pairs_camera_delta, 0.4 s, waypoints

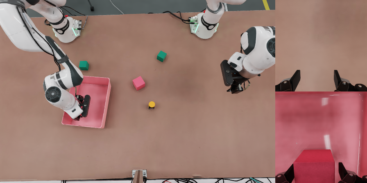R -353 119 1046, 4 32 95, -8 95 -31, 85. L 490 -38 896, 2 33 94, -4 -94 33, 70. Camera 1054, -2 -33 -94

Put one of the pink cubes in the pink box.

R: position x=-5 y=+9 z=-6 rotation rx=-0.8 ry=-0.6 rz=+0.8 grip=+1 | L: position x=+0 y=+0 z=+0 rotation rx=-0.1 ry=+0.0 rz=+0.1 grip=+1
